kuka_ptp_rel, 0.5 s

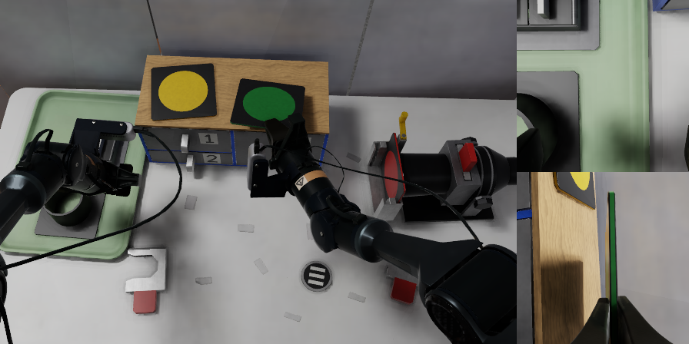R joints 37 110 -56 18 -41 -95, 443 -15 205, 88 44 -21, 25 -5 97, 4. L joints -3 100 -59 1 35 -1, 377 283 110, 32 -2 -95, -6 -100 0, 79. Camera -17 -7 956, 44 1 -90, 3 -100 0

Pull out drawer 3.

R: PTP_REL {A1 -9.62, A2 -14.25, A3 -8.92, A4 -7.13, A5 42.38, A6 36.56}
R: GRIP(0.0)
L: PTP_REL {A1 -23.05, A2 6.79, A3 -11.10, A4 20.51, A5 2.61, A6 -37.71}
L: GRIP(51.5)
